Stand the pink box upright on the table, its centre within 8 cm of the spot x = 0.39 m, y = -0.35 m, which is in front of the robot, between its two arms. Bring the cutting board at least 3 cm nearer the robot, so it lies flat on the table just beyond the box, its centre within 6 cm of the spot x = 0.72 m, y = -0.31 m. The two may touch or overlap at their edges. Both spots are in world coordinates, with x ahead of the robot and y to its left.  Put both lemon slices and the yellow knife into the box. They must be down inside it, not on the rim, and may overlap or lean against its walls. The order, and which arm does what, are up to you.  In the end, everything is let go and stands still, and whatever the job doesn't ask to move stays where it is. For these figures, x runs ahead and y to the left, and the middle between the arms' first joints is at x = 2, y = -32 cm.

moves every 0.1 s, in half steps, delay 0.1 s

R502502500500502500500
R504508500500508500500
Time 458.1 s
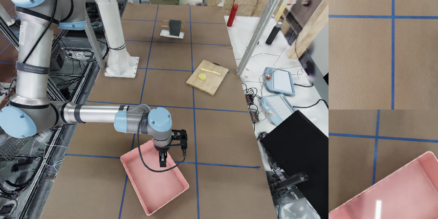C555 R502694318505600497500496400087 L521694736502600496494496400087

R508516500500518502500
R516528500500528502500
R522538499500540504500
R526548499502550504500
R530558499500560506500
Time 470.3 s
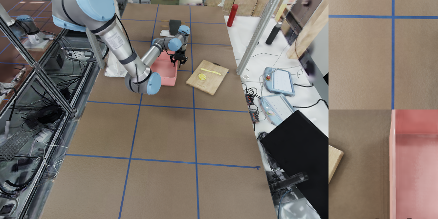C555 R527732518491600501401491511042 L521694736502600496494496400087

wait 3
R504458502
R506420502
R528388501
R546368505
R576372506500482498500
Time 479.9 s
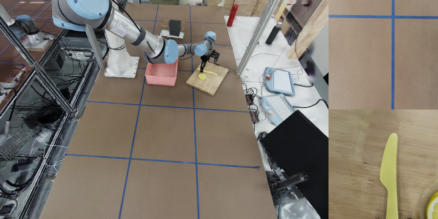C555 R582745522501600500463500407042 L521694736502600496494496400087

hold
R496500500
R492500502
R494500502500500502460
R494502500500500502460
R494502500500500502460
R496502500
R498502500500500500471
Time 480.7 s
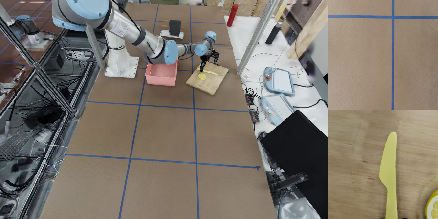C555 R582744522500600500463500407020 L521694736502600496494496400087

R498502500500500500480
R498502500500500500480
R498502500500500500480
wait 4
R492476502
R486450502
R452426507
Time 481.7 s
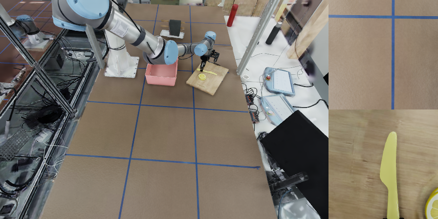C555 R581744522500600500463500407020 L521694736502600496494496400087

R420406512
R390398515
R366396517
R352398520
R384420513
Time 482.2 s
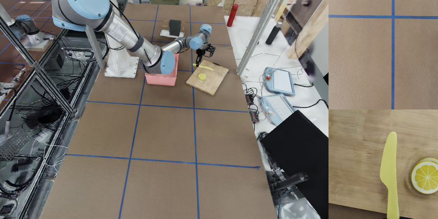C555 R567730524500600500463500407020 L521694736502600496494496400087

R382422513
R378420513
R366414517
R354408520
R348404520
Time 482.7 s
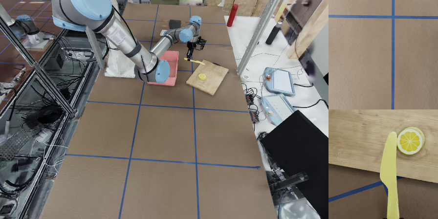C555 R550719526500600500463500407020 L521694736502600496494496400087

R346402520
R382424513
R382422513
R380422515
R368414517
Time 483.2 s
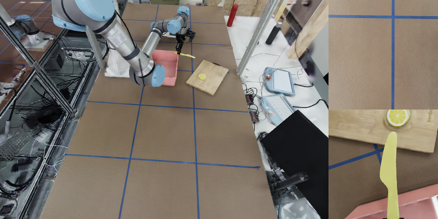C555 R527705529500600500463500407020 L521694736502600496494496400087

R356408519
R350404520
R346402520
R382424515
R382422517
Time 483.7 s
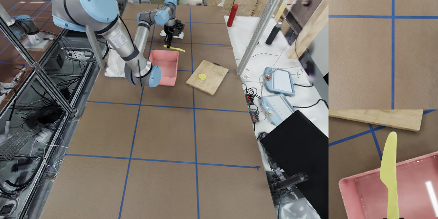C555 R506692532500600500463500407020 L521694736502600496494496400087

R418442512
R444458509
R468474507
R484484504
R494490504
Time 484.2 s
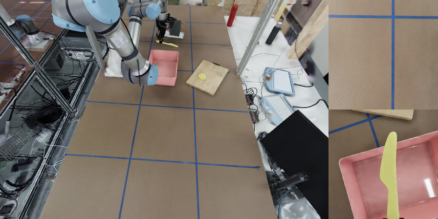C555 R495686533500600500463500407020 L521694736502600496494496400087

R502496502
R506500502
R508504500
R508504500
R508506500
